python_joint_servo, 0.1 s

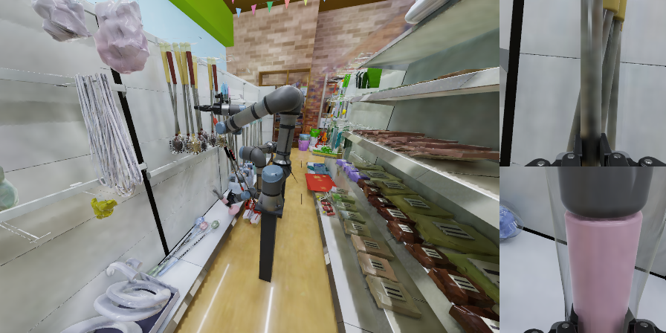R joints -20 -177 -98 8 36 53, 499 -8 200, 77 -24 -59, 5 -90 43, 38. L joints -103 -86 -117 28 121 -5, 541 239 1103, 95 31 7, 30 -95 11, 18. Camera -112 1117 1093, 29 -89 -37, -95 -31 0
right.servo_j([-0.343, -3.083, -1.716, 0.144, 0.632, 0.925])
right.gripper.move(0.038)
left.servo_j([-1.805, -1.506, -2.041, 0.483, 2.117, -0.079])
left.gripper.move(0.018)

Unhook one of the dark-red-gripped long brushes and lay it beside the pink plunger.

right.servo_j([-0.223, -3.237, -1.742, 0.697, 0.635, 0.387])
right.gripper.move(0.000)
left.gripper.move(0.000)
